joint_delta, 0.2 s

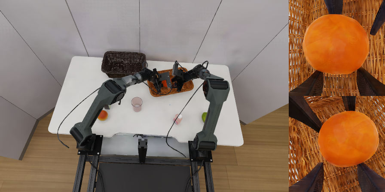R joints 0 126 -80 45 51 -111, 419 -173 57, 8 58 -81, 99 -12 0, 43. L joints -41 141 -106 -11 32 45, 420 -98 56, 31 -40 -86, -94 -24 -22, 42. Camera -189 -10 1021, 46 2 -89, 6 -100 1

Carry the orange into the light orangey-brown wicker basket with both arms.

R486493495489512504502 L506482527493498508503
